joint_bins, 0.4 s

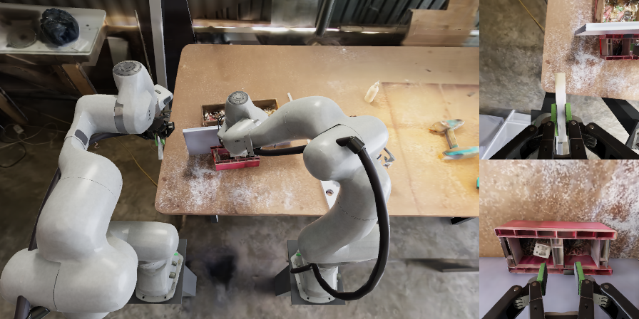R joints 5 19 30 -127 -14 144 -147, 455 15 109, 0 3 -100, -20 98 3, 44. L joints -1 -38 -3 -146 -2 107 -11, 345 276 345, 0 0 -100, 16 -99 0, 13. Camera -186 10 1229, 46 -1 -89, 1 -100 2

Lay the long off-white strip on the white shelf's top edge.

117 78 124 124 167 89 168 128 128 128 128 128 128 128 128 0
